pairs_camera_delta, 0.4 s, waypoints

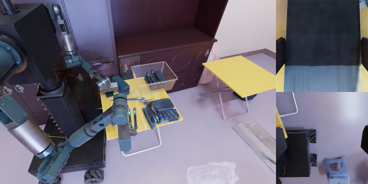R -60 230 662, -1 73 69, 16 68 -72, 80. L -260 1 1293, -14 32 94, 96 -20 21, 74. Camera 920, 0 -72 -69

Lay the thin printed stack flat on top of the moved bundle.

R: position x=+0 y=+0 z=+0 rotation rx=+0.0 ry=+0.0 rz=-0.1 | L: position x=+44 y=-36 z=-82 rotation rx=-2.0 ry=+15.6 rz=+19.5 grip=+6
